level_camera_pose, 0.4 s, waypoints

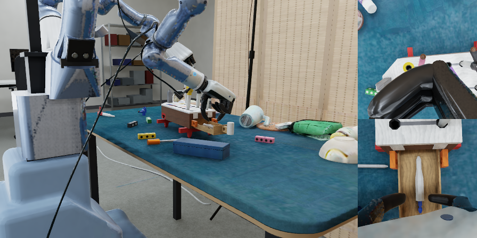R 114 187 1015, -16 93 34, 91 0 42, 33, tips -7 94 118, -23 118 144, -25 79 89, -39 79 74, -58 82 68. L 26 63 1262, 17 97 16, 37 9 -93, 20, tips 2 98 118, 24 115 143, 24 77 86, 39 75 74, 56 75 66. Camera 266, 0 18 98, 100 0 0
R528547504484593534591500542033t500500500i500500500m500500500r500500500l500500500 L506516565517597516537509407020t500500500i500500500m500500500r500500500l500500500

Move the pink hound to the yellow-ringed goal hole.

R528547504484593534591500542030 L508510568521597508565492424000
